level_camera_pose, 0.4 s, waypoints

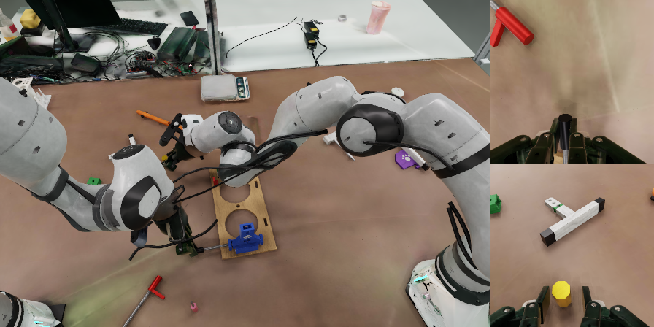R -269 834 673, -67 71 22, 32 0 95, 41. L -148 825 348, 28 94 -20, -20 26 94, 15. Camera 857, 0 79 62, 100 0 0
R433708418433571522532500595041 L463706337528594480480526594015

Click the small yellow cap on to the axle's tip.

R431710418433571522531500595041 L463706337528594480480526594000
